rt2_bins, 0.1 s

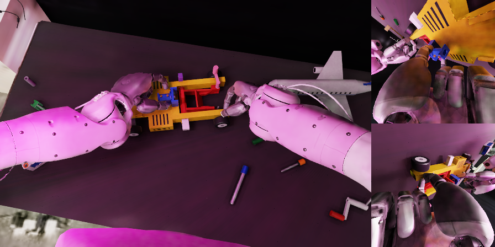R 511 -63 53, -22 40 -89, -90 26 34, 4, tips -41 -90 193, -40 -98 191, -26 -78 97, -6 -81 91, 13 -87 80. L 518 105 74, 16 -54 -83, 93 35 -5, 38, tips -52 75 194, -52 123 195, -28 80 95, -8 83 91, 11 89 80. Camera 220 2 802, 30 5 -95, 16 -99 0

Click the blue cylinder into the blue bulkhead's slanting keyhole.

0 128 128 129 128 128 128 243 128 128 128 128 128 128 128 128 128 128 128 128 128 128 128 128 128 128 128 128 128 144 128 128 128 128 128 128 128 128 128 128 128 128 128 128 128
